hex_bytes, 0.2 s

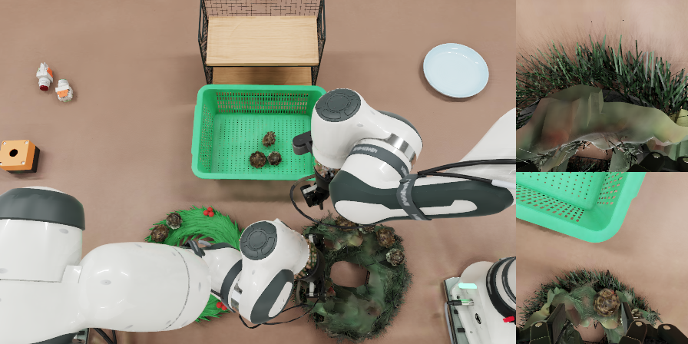R 156 902 276, 15 98 -14, 93 -9 35, 64. L 145 1014 132, 44 90 -1, 3 0 100, 89. Camera 1051, -2 93 36, 100 2 0

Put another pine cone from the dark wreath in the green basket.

6C18B98677E77B678139C80080080080080080000F
